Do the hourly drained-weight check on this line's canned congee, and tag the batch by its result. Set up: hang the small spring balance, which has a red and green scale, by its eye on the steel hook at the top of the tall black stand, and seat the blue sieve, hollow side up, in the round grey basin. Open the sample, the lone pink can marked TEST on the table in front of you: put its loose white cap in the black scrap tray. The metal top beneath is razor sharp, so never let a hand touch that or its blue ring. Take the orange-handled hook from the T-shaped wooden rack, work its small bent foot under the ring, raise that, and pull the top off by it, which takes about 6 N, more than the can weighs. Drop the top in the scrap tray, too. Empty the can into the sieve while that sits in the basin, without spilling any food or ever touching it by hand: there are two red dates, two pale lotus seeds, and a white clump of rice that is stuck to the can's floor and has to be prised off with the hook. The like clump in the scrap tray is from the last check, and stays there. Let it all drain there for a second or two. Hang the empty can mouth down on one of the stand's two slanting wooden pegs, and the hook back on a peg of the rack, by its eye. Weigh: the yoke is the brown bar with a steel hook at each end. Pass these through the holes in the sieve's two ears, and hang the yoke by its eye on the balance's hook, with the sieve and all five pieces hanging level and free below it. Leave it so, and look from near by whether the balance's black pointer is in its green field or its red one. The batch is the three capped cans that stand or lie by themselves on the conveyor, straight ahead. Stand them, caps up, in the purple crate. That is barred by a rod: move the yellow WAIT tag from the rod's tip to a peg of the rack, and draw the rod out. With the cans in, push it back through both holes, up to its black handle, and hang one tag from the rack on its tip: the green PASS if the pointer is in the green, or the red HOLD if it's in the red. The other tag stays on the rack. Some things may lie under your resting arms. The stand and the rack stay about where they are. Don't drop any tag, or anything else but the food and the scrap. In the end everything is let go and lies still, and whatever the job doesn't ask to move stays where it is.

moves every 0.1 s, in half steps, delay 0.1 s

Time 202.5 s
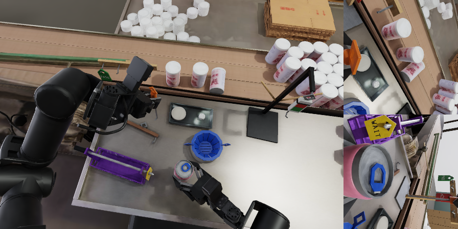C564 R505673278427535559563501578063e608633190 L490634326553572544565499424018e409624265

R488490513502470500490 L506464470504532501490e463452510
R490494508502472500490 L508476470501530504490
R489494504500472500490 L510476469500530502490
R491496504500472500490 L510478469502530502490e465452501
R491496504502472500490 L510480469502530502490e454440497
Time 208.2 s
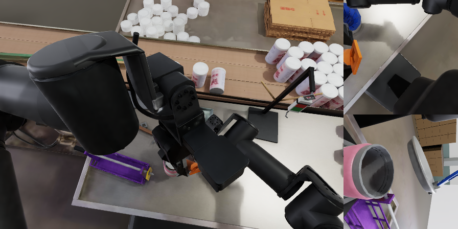C564 R498669278430534438434500575063e586632246 L510602267521592466416499446018e420572288

hold
hold
hold
hold
hold
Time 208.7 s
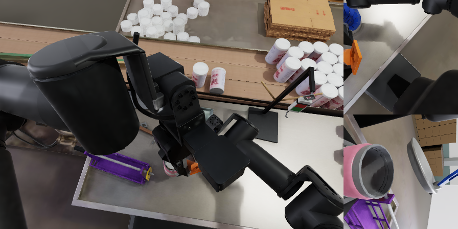C564 R498669278430534438434500575063e586632246 L510602267521592466416499446018e420572288

hold
hold
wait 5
L491492524500496500490
L481486547500492500490
L478488578502484500490
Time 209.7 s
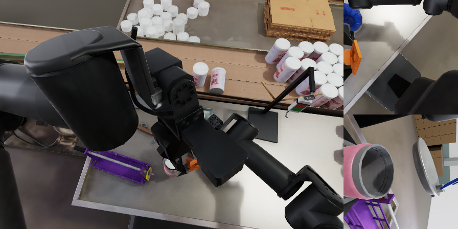C564 R498669278430534438434500575063e586632246 L509601270521592467417499445018e419572288

L477492593500478500490
Re508488509 L497510599500472500490
Re510486510 L519528598500472500490e509496504
R516492509507506494490 L536542591498472500490e527500513
R524482517511512494490 L541546587498472500490
